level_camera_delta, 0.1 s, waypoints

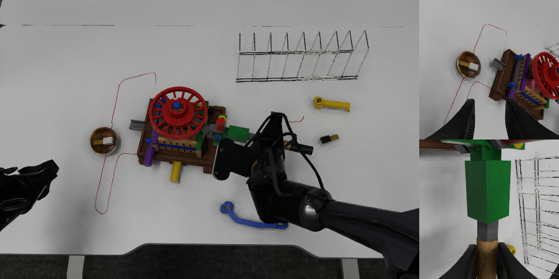R 107 736 332, 8 70 71, 18 -71 68, 16. L -285 641 234, 26 63 73, 82 -55 18, 26. Camera 853, -1 91 42, 100 1 0

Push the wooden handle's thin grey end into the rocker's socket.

R465496498500490507484 L499500500499500499499
